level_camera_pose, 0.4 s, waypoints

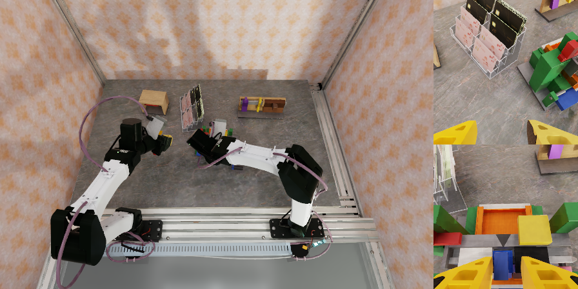R 10 817 489, 8 65 76, 99 1 -11, 22. L -194 778 481, 43 58 69, 85 -1 -52, 38. Camera 953, 1 87 49, 100 -1 0
R503704372508565576599501489022 L451694370543558569585499448038

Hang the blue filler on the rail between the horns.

R503695368503566575600494501021 L458698373569555547558498418048
